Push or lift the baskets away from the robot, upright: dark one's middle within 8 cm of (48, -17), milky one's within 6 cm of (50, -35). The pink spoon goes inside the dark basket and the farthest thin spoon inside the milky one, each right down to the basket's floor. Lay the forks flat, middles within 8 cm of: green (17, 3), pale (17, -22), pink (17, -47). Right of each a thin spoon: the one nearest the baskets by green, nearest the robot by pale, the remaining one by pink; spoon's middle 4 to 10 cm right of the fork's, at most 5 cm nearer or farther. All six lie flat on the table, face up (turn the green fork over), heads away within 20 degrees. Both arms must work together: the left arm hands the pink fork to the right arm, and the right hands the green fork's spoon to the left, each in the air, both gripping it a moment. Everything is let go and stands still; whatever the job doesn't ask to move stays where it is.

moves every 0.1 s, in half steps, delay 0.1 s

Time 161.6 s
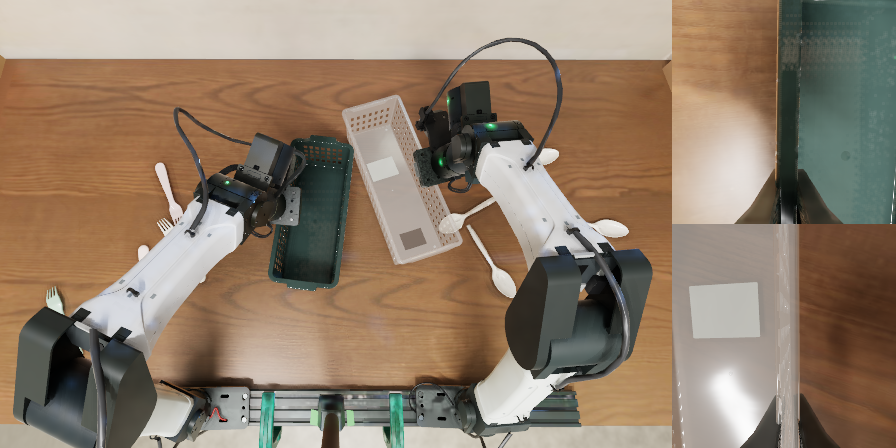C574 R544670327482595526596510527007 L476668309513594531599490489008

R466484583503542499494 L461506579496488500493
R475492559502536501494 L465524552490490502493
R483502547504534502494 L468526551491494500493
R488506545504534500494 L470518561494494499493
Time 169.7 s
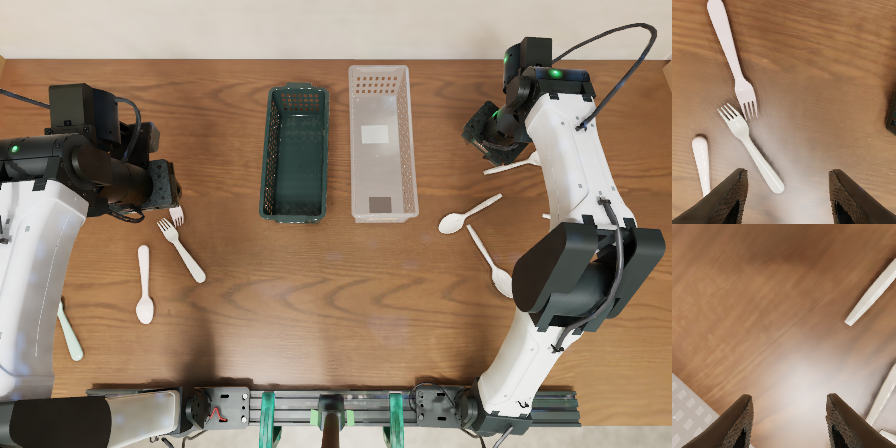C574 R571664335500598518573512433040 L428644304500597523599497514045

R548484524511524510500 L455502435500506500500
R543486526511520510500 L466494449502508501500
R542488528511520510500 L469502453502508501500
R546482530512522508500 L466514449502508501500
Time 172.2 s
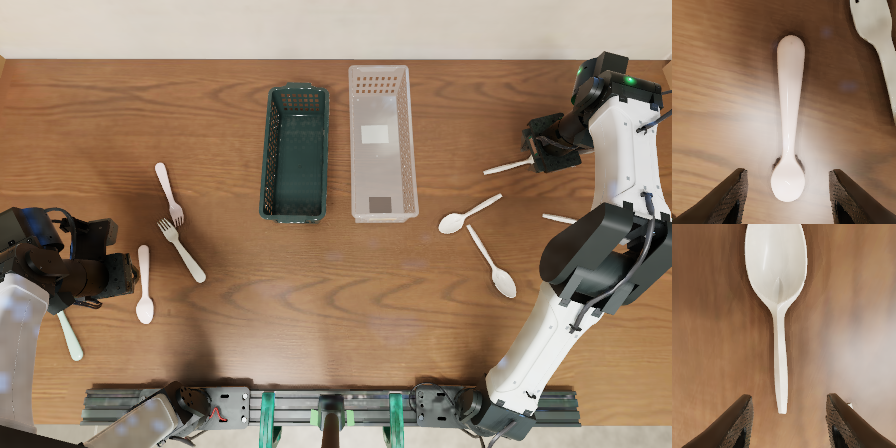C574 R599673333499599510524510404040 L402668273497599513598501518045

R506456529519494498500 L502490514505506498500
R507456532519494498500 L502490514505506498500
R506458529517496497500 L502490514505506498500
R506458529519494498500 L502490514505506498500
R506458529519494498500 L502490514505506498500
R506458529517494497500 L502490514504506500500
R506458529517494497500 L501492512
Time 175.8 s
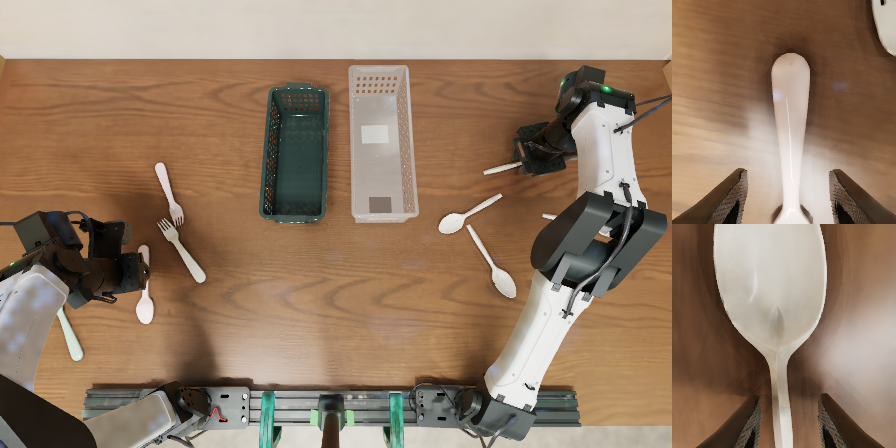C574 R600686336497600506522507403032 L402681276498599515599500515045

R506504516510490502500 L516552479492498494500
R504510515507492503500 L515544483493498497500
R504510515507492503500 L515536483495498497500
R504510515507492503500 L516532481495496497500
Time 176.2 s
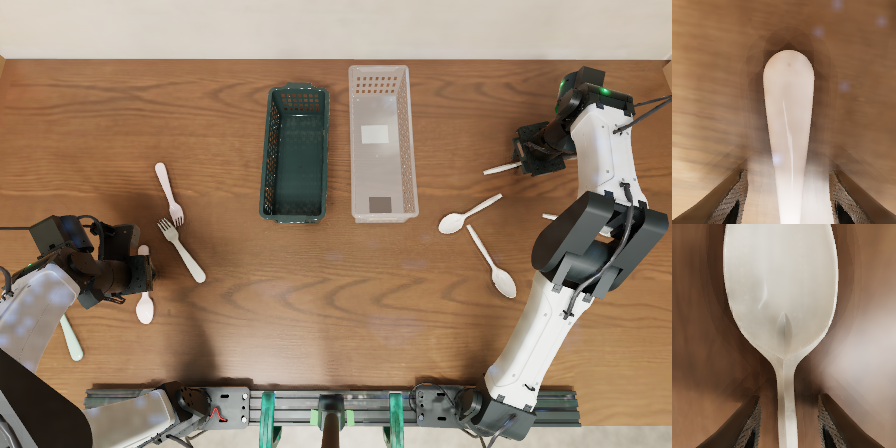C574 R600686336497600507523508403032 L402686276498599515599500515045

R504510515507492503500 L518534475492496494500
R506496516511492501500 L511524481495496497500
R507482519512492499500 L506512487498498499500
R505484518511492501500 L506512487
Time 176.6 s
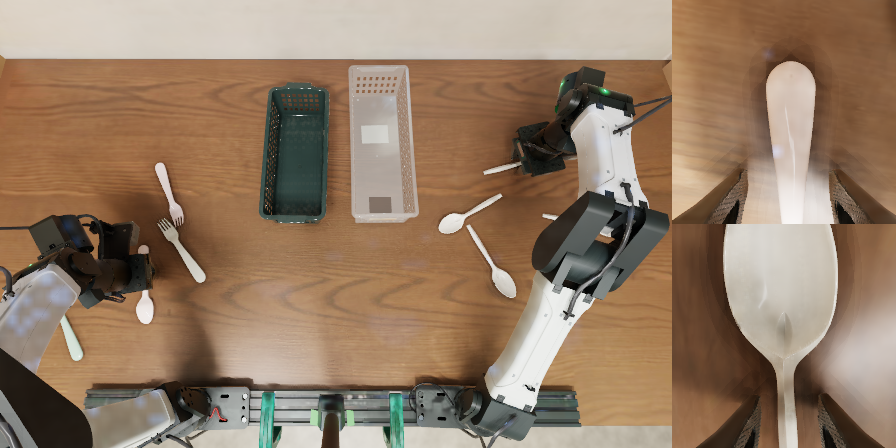C574 R600686336497600508523508403032 L401686277498599517599500514045

R507484519511492501500 L507512485
R507484519511492501500 L507512485
R507484519511492501500 L507512485
R507484519511492501500 L507512485
R507484519511492501500 L507512485
R505484518509492500500 L507512485
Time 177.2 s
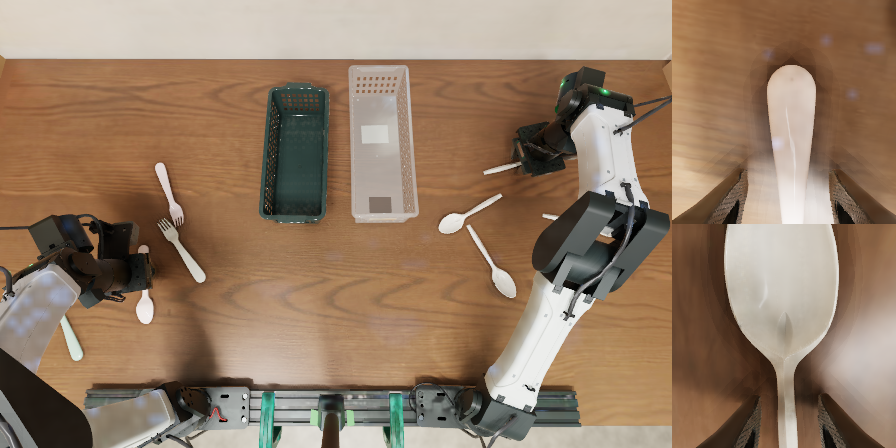C574 R600686336497600508523508403032 L401686277497599517599500514045

R505484518509492500500 L509512486
R505484518509494500500 L509512486
R505484518509496500500 L507512485
R505484518509496500500 L507512485496496498500
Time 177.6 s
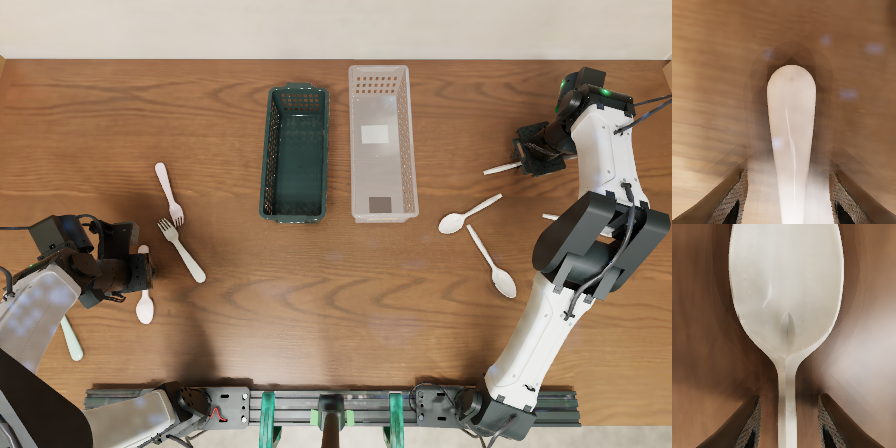C574 R600686336497600508525509404032 L401686277497598517599500514045

R507484519509496500500 L507512485496496498500
R507484519509498500500 L507512485
R507488519509498500469 L507512485495498497460
R508490517509498500469 L507512485495498497460
R507490519509498500490 L505512485494496499479
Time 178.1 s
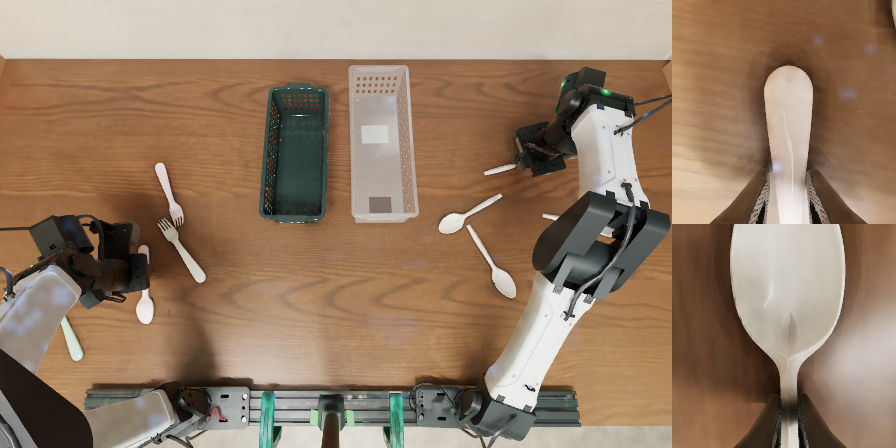C574 R600686336497600509525509404010 L402686277498598518599500514019

R506490516509498500491 L507512485495496497485
R504490515507498499491 L507512485495496497485
R505490513507498499491 L507512485495498497485
R503490512507498499491 L502482490497498501490
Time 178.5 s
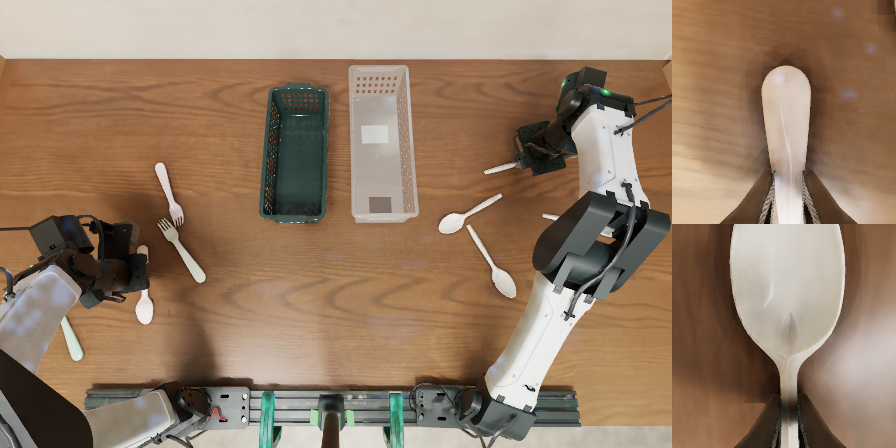C574 R601686337497600509525510404010 L401686277497598518599500514016

R503490512506498501491 L500452496499498502490
R503490512506498501491 L496426505505496504490
R506444516512496499491 L485402522512496508490
R506398520517496497491 L483390523512496508490
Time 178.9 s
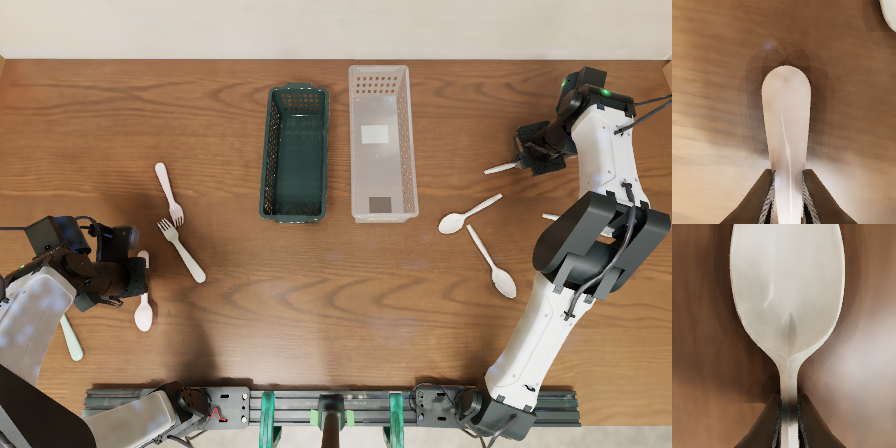C574 R601686337497600509525510404010 L403681274500599514599498514016

R507380523520498494491 L488422516510498507490
R510374531528498491491 L489454515510498507490
R508382526528498493491 L494476508505498504490
R508390521526498492491 L495480506
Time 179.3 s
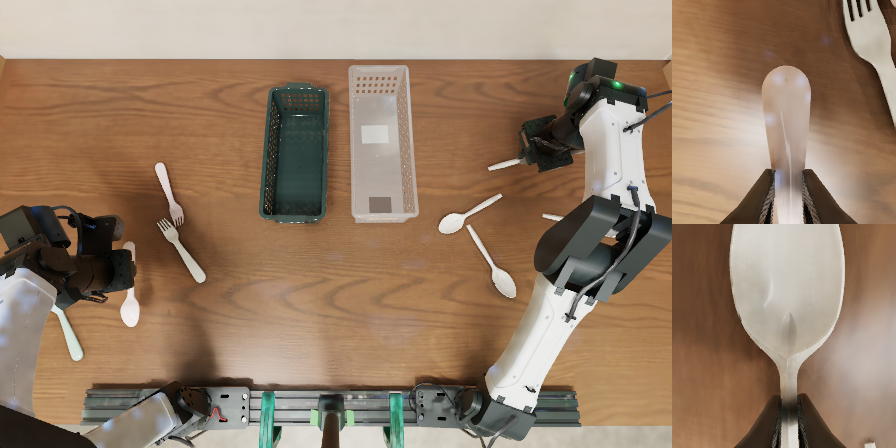C574 R601679337497599511525511404010 L402672276498599517599500514016

R505402518523498493491 L492480507505496504490
R505420513518498495491 L491480509505496504490
R504440511514498498491 L493484506
R504454511512498497491 L495490502501498503490
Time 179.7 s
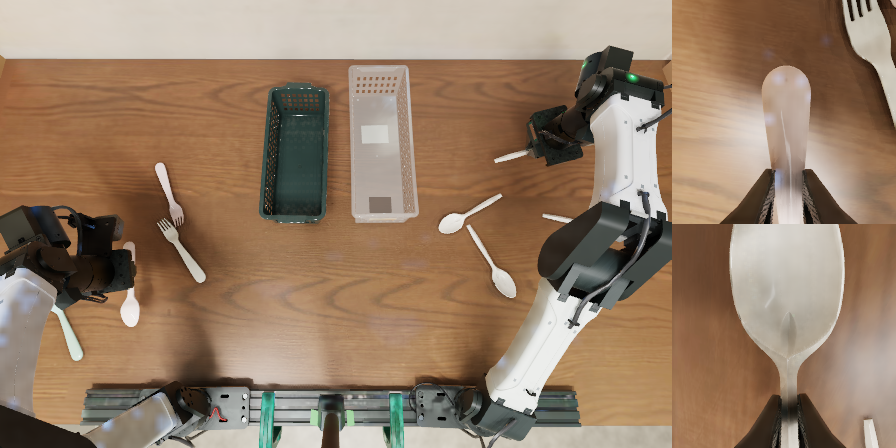C574 R601673338499599515525515404010 L402672276498599517599500514016

R504460511512498499491 L497494501
R502466510510498498491 L498500499497498501490
R504468511510498498491 L500504496
R504470511510498498491 L500504496
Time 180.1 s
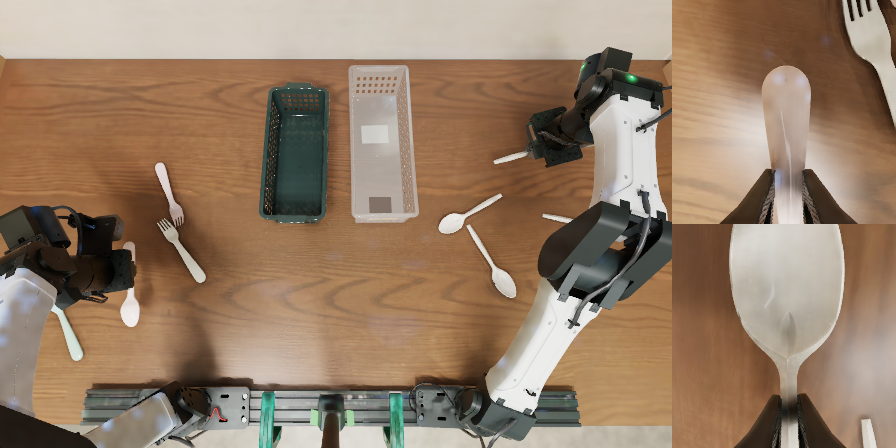C574 R601673337499599515525514404010 L402672276498599517599500514016

R503468512510498498491 L500504496
R504464515510498498491 L500504496
R504464515512498497491 L500504496
R506464516512498497491 L500504496
R504464515512498499491 L500504496
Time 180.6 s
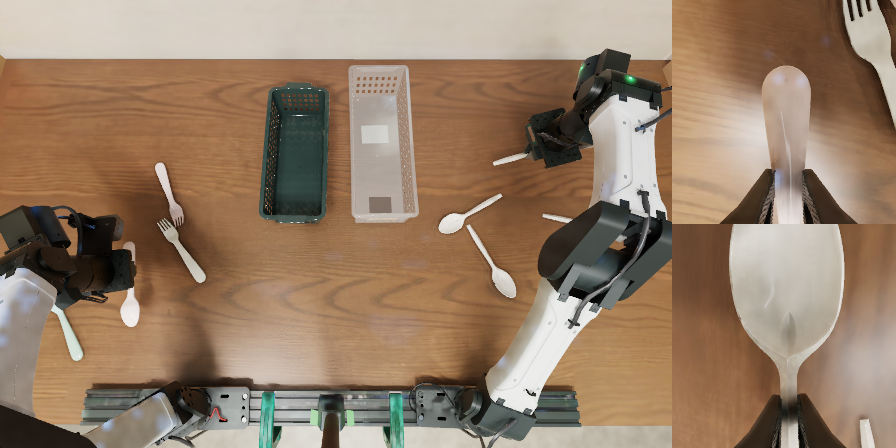C574 R601674337498599514525514404010 L402672276498599517599500514016

R506460516512498497491 L500504496
R506460516512498497491 L500504496
R506460516512498497491 L499504497
R506460516512498497491
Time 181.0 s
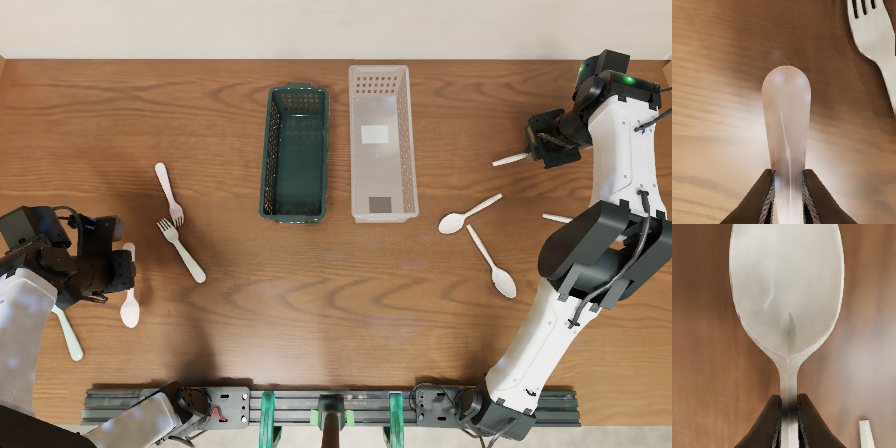C574 R601674337498599514525514404010 L402672276497599516599500515016

R506460516512498497491
R506462516512498497491
R504462515512498497491
R504464515510498498491
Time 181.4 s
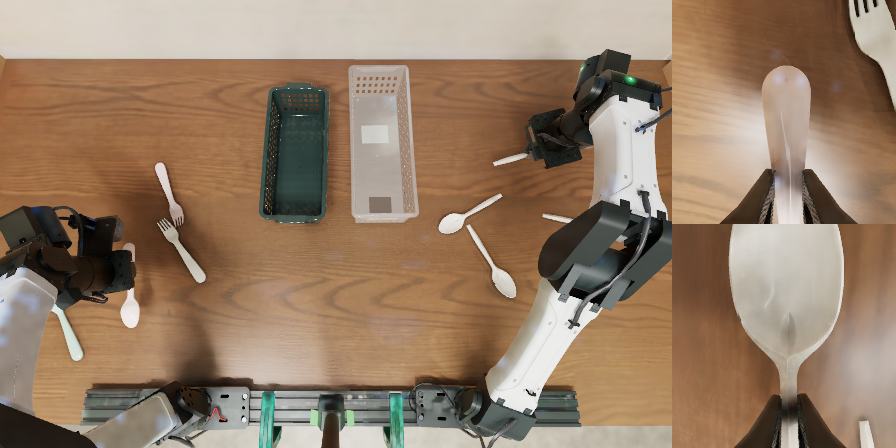C574 R601674337499599514526514404010 L402672276497599516599500515016

R503468512508498497491
R502474510507498499491
R499484502
R499484502
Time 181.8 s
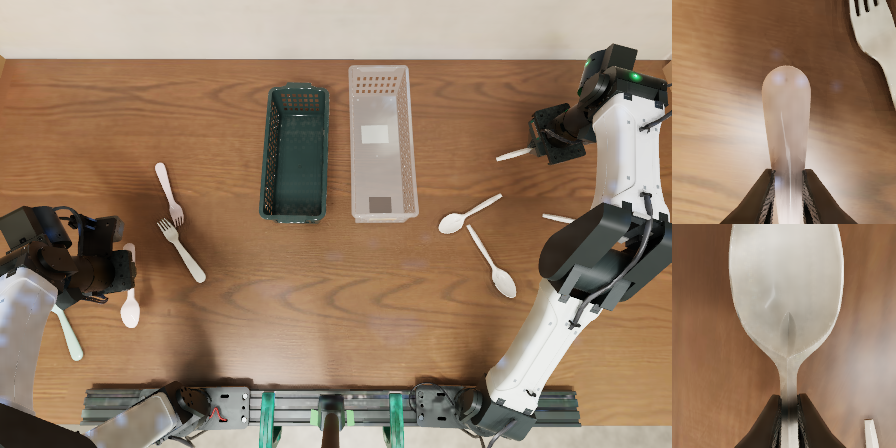C574 R601671338499599517526517405010 L402672275497599516599500515016

R499484502
R499484502
R499484502
R501484503
R501484503
R501484503
R501484503
R501484503
R488472501503494497491 L509486509
R478462499503490497491 L517474516
R460438495504480495491 L531448534504502502490
R447422491505472494491 L535420554511502505490
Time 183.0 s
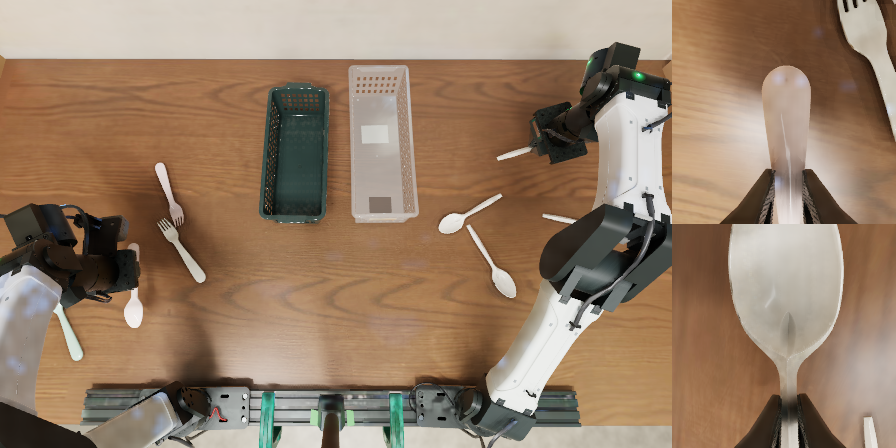C574 R601669338499598518528518406010 L405672276499599513599500514016

R423408495508460493491 L549402571515500507490
R406404498506452492491 L560396574513500506490
R403422499503452493491 L563412573511498505490
R414436504506456492491 L559436572510494502490
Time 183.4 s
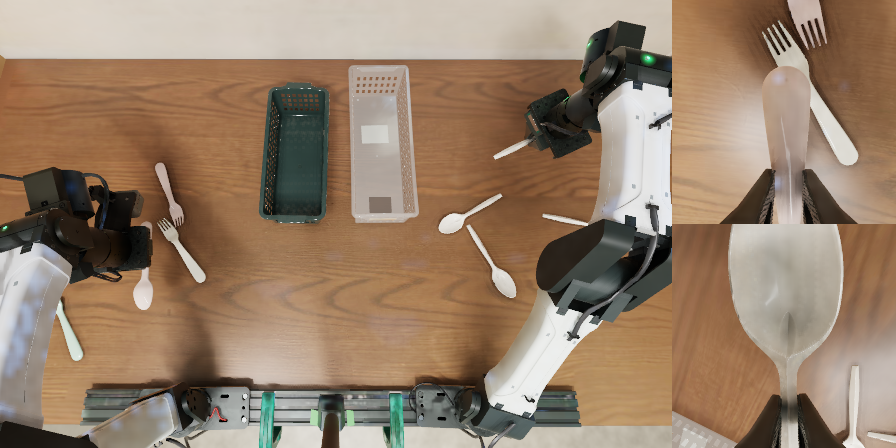C574 R591656336498598519545518412010 L415660285498599516600500508016

R420446502505460494491 L557460562502494501490
R420458496503462495491 L559468558502494501490
R418464495503462495491 L560466561506494501490
R416470492501462494491 L559462563509494500490
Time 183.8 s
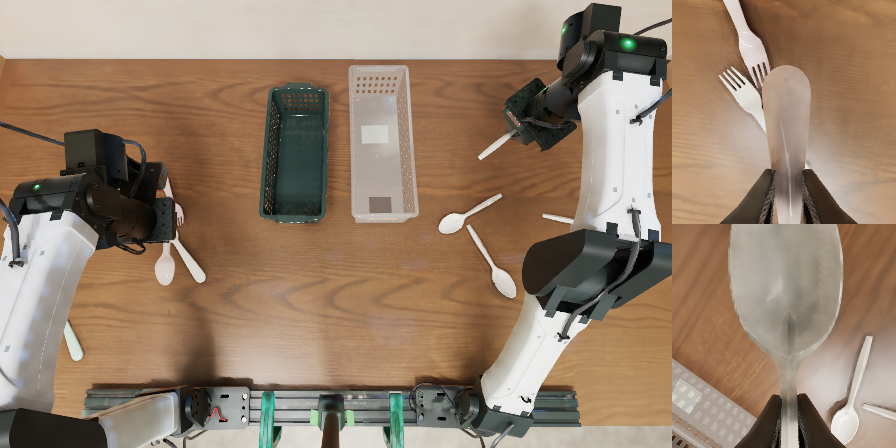C574 R579650336497598519561517423010 L426655295498599516600501506016

R436478490500472496491 L541468545506494501490
R437484489500474496491 L543474546506496501490
R434490485498472495491 L549476551506496501490
R421494481496468494491 L561476559506498501490
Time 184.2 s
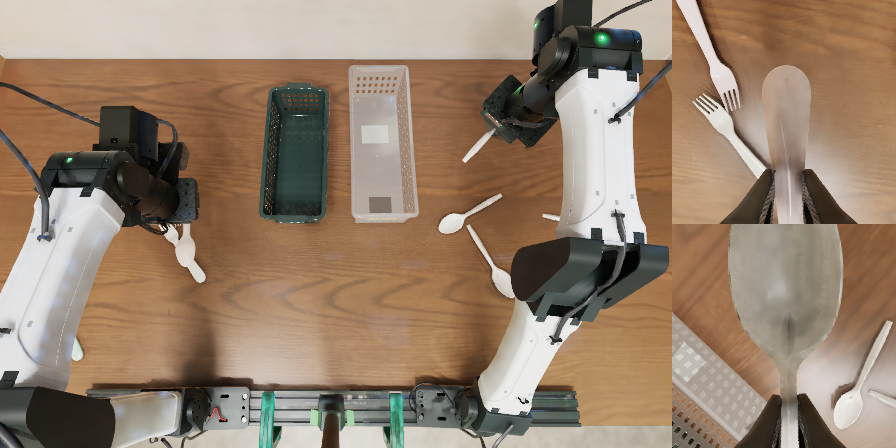C574 R569647335496598518572516433010 L435653302498598518600501506016

R436496486496474494491 L543478544504498500490
R437500484496474494491 L543480544506496501490
R438502482496472494491 L549482551507498499490
R425500481496468494491 L563482560507500499490
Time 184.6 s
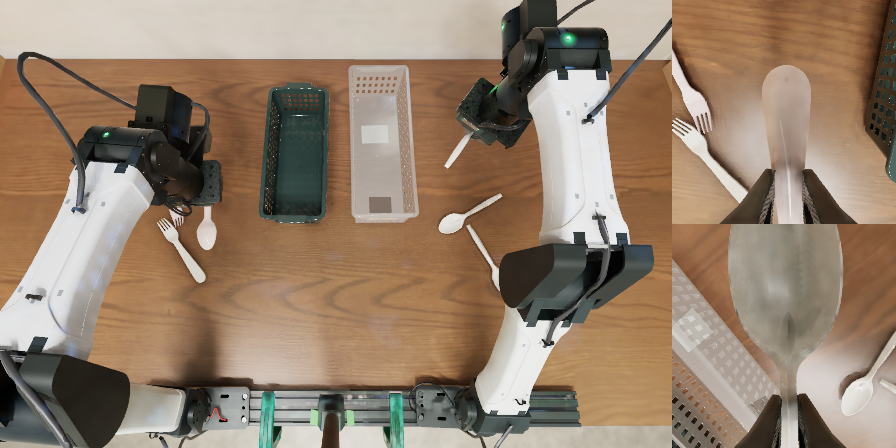C574 R559647333494598517581514443010 L444653309499598519600500505016

R439498485498474495491 L546484543
R440500488498474495491 L546484543504498500490
R437502489497472492491 L552482550507498499490
R424504489497468492491 L565484561507500499490
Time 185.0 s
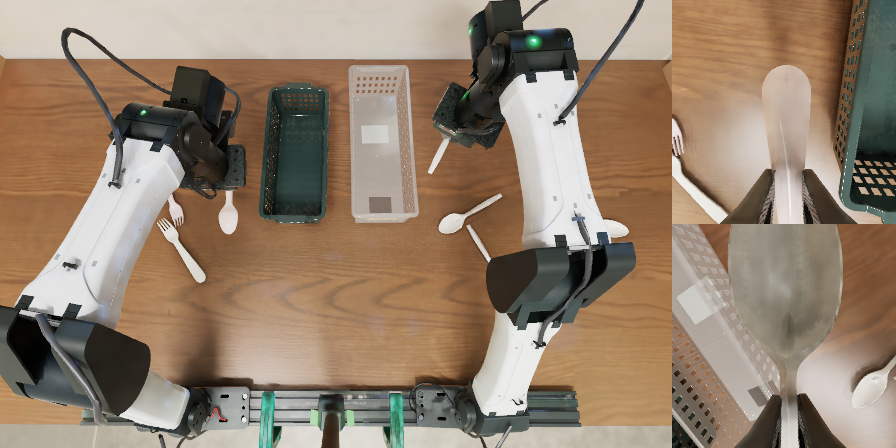C574 R550647332493599515588513455010 L453653317500598520600500503016

R436502495499474493491 L549486542
R439518498496474494491 L546490543506498501490
R439534498493472492491 L550488549507498499490
R426550499491468491491 L563492560507500499490
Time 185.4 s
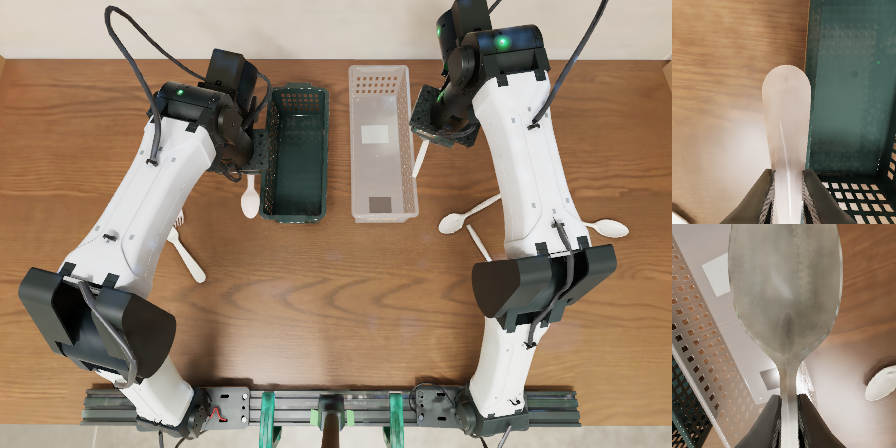C574 R540644331493598516594512467010 L463654324500598521600499502016

R439550498490474493491 L547494542
R447564495488474492491 L545502541
R452576495489472490491 L546506543505498498490
R444594492487468490491 L557514553507500499490
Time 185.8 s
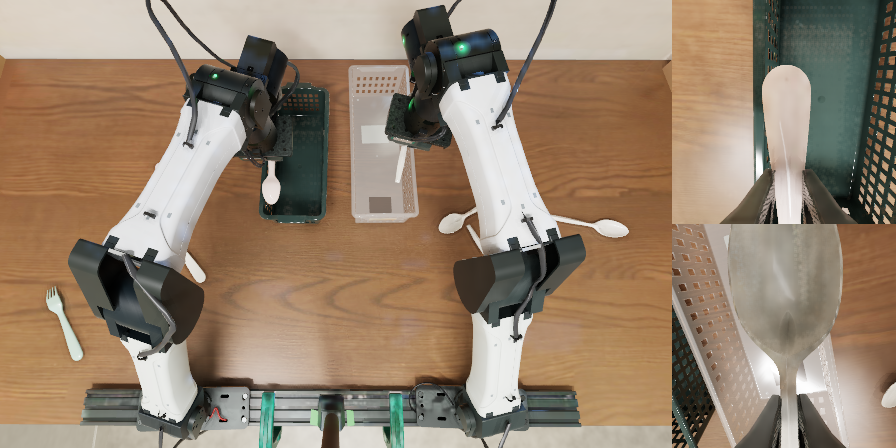C574 R531649330492599513597510480010 L471656331501598522600499500016

R452590489487474490491 L545512536
R472600485483476490491 L528530524502500501490
R491604487483478490491 L515546520502500501490
R497616483479476488491 L512564521499500502490
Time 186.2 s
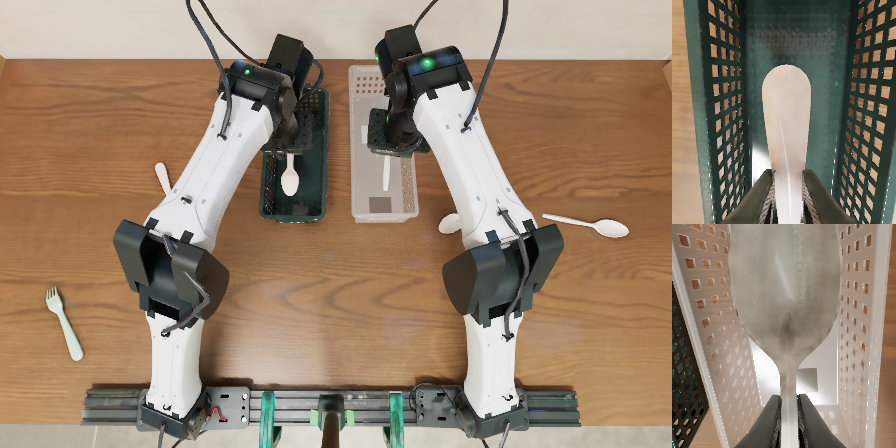C574 R525657330493599510599508492010 L479661337502597523600498499016

R497602483481480489491 L507562508494502504490
R496598485483486490491 L503574495489500506490
R494594489486490491491 L498576490489500506490
R495592487488494492491 L496572489489500506490
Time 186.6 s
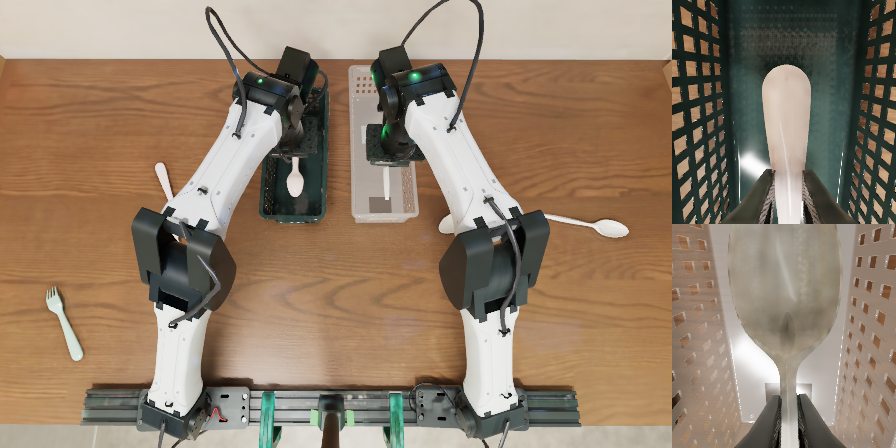C574 R525668329495600504600505499010 L480671338501598521600499499016

R495596482486496491491 L497572488488500508490
R496590480486496491491 L498564490490500507490
R495576482486496491491 L498546495494500504490
R493566481487496494491 L498534495494500504490
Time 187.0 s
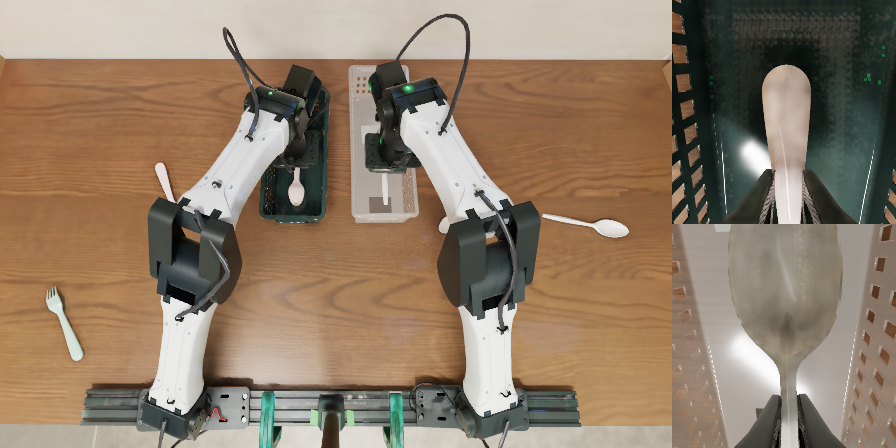C574 R525677329496600502600504500010 L479682337499599515600501498016

R491562485489496495491 L497528497
R491558485489496495491 L498522499
R492556483489496495491 L498518499
R492534490493496497491 L500498504500500500490
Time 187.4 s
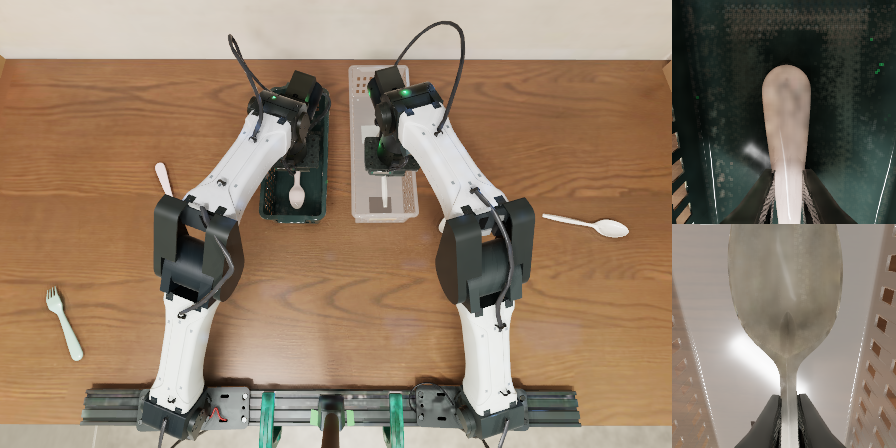C574 R526680329496600501600504500010 L479685336499599514600502498016

R490510498498498499491 L500478509503500497490
R490510498 L500478509
R490510498 L500480509
R490510498 L500480509
R488510497 L500480509
R490510498 L500480509
R490510498 L500480509
R490510498 L500480509
R490510498 L500480509
R490510498 L500480509
R488510497 L502480510
R490510498 L501484507
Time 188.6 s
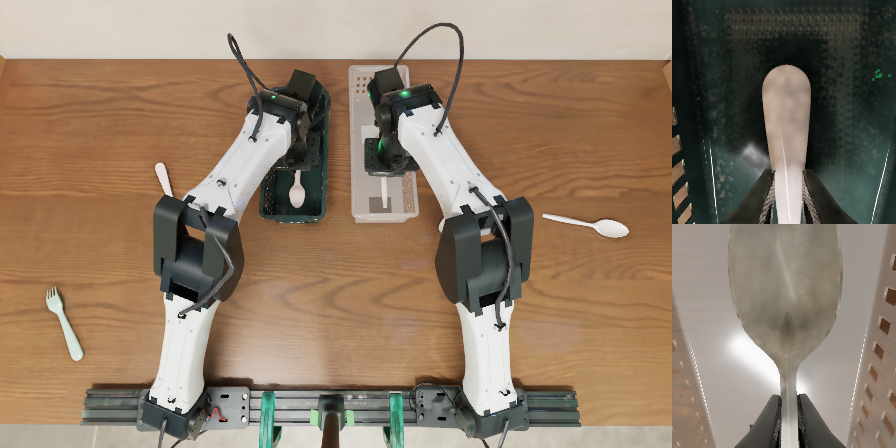C574 R526680329496600501600504500010 L480684337499599515600501498016

R490510498 L501488503
R490510498 L501490503
R490510498 L501492503
R490510498 L501490503
R490510498 L501492503
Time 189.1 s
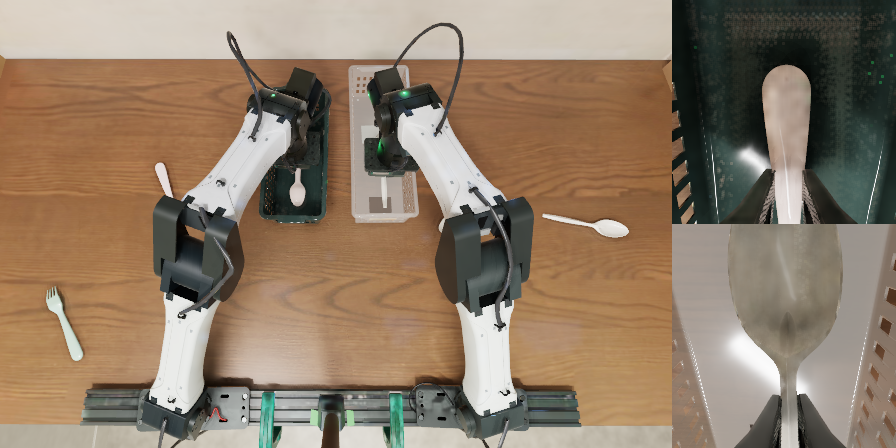C574 R525680328496600501600504500010 L480683337499599515600501498016

R494510499 L501492503
R498510499 L501492503
R501512498 L501492503
R501510498 L501492503
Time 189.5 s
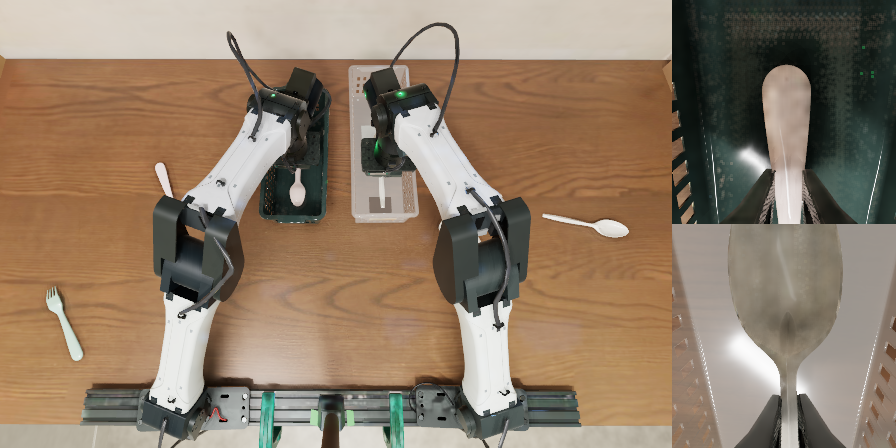C574 R524680329496600501600504501010 L480683337499599515600501498016

R501510498 L501492503
R501510498 L499492502
R501510498 L499492502
R501510498 L500492500
R501510498 L502492501
R502510496 L500492500
R502510496496500498520 L499492502500500500520
R502510496496500498520 L499492502500500500520
R501510498496500498515 L501492503503500499515
R502510496
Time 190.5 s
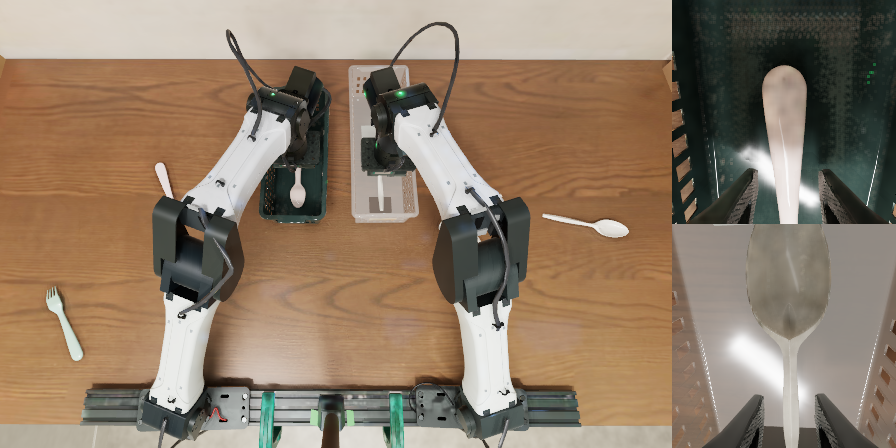C574 R524680329496600501600504501028 L480683337499599515600501498034

R502510496
R503512495
R503494495498500499500 L500480500503500497500
R503476495500500500500 L500460500506500496500
R501436498507500503500 L499424497511500496500
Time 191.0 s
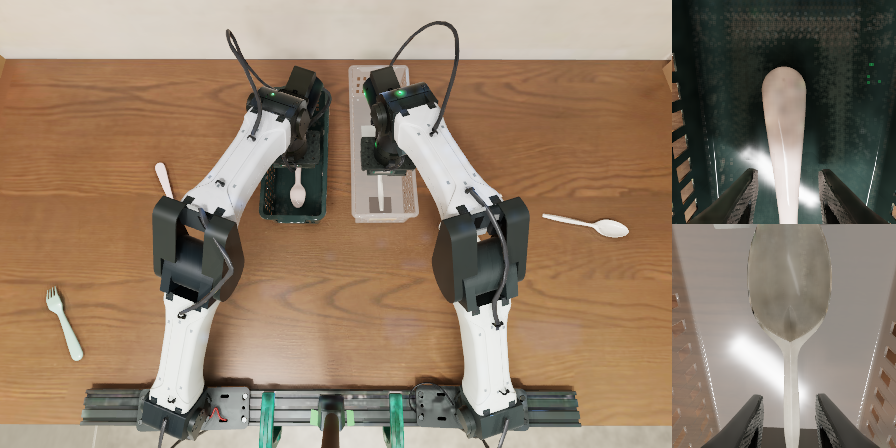C574 R524680329496600501600504501029 L480683338499599515600501498034

R498396508515500505500 L498390495516500494500
R498358510521502507500 L498356495521498492500
R499328513528502511500 L498342495525496489500
R510332507524518511500 L485342489522486490500
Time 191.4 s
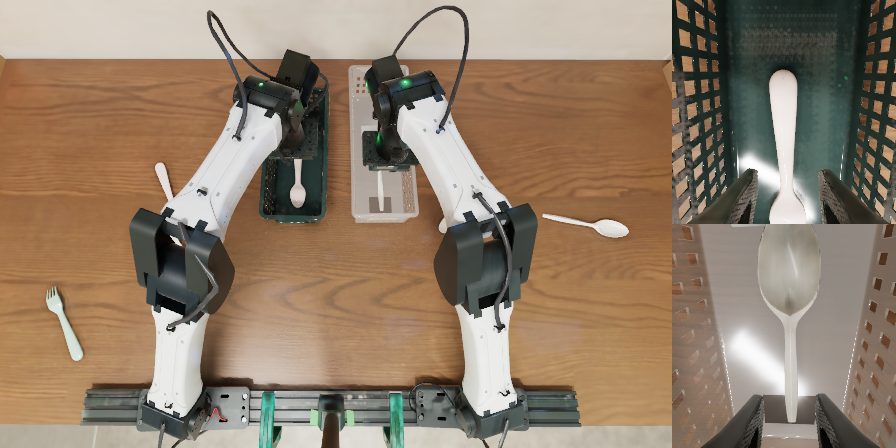C574 R524670329496600503600504501029 L480667338502597523600498498034

R526350501516534512500 L473342483519478491500
R545410494507540510500 L456382471511474494500
R562458489501542507500 L438418463508474497500
R578486479493542506500 L423454451500474500500
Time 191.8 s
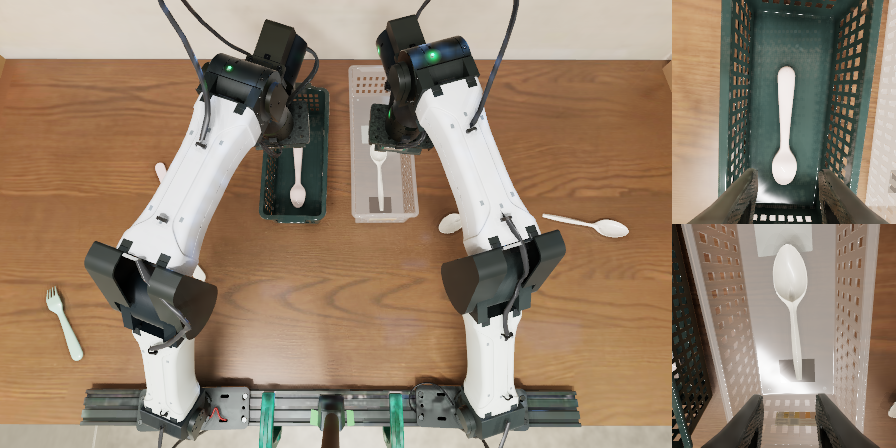C574 R526651328493599510599508491029 L477647333504595530600494505034

R564492481494532504500 L432482456497478503500
R559492487497532505500 L435494455497480503500
R560492490499532506500 L433500449496480505500
R569494488499536506500 L425496443496478505500
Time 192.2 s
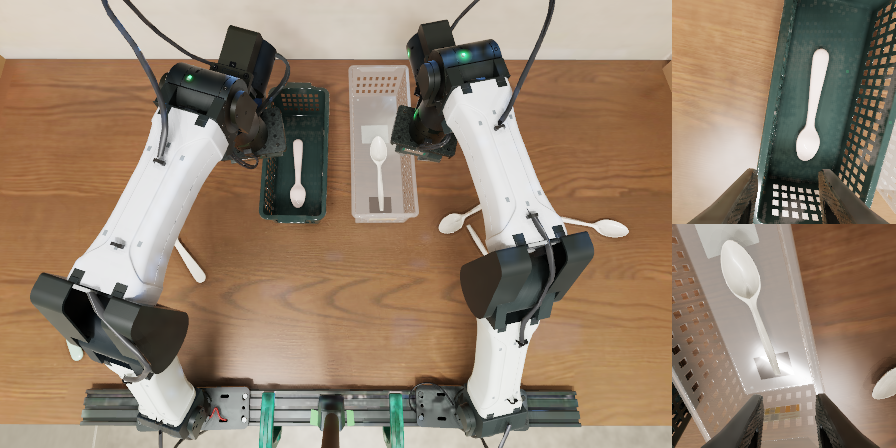C574 R535653326494600506597507476029 L468645325501596527599494516034

R557490491502530505500 L439490461499482502500
R559492487500530504500 L439490461501482503500
R560494484500530504500 L435496455501480503500
R574498483498536504500 L425498443498478504500
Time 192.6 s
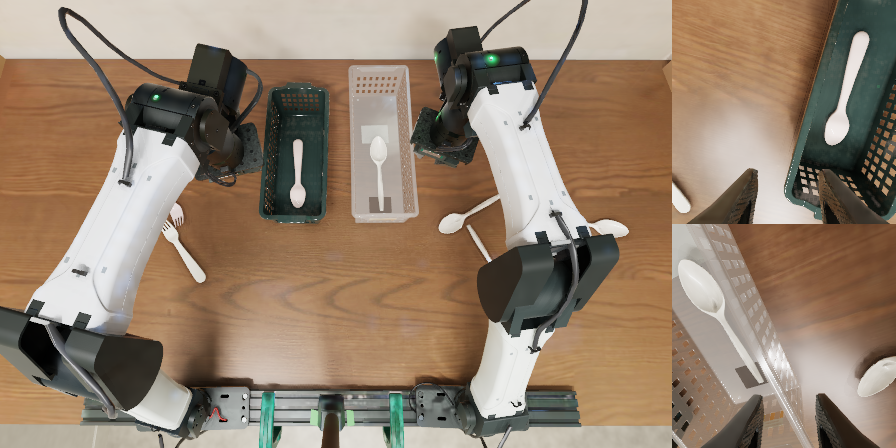C574 R544655325494600505592508462029 L459645317499597524597495524034

R558492485500528504500 L443494461501482503500
R557492487500528504500 L443498461501482503500
R558494485500530504500 L440506453499482502500
R569498484498534504500 L428512442497480503500
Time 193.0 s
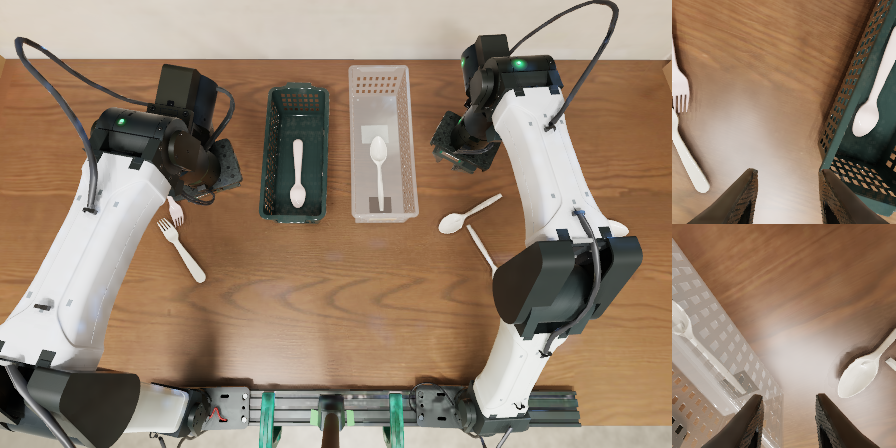C574 R553658324493600503587507451029 L450645310496597523594496533034

R558494485501530503500 L444504459500484504500
R555496486501530503500 L449510459498484504500
R559496483499530502500 L444522454498484504500
R570500482498534504500 L431530444497480503500
